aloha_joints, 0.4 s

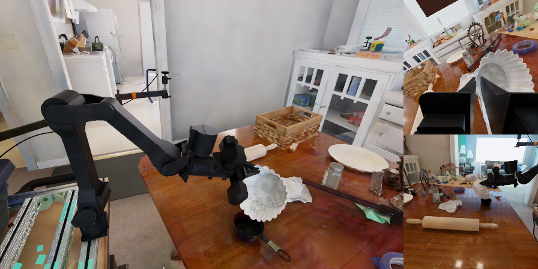R joints -13 90 41 35 -6 23, 450 -84 172, 96 -12 -24, -21 -89 -41, 5. Camera 151 -478 524, 30 84 -46, 94 -33 1
[-0.226, 1.567, 0.710, 0.612, -0.104, 0.410, 0.06]

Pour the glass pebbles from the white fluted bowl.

[-0.268, 1.570, 0.594, 0.857, -0.120, 0.533, 0.00]
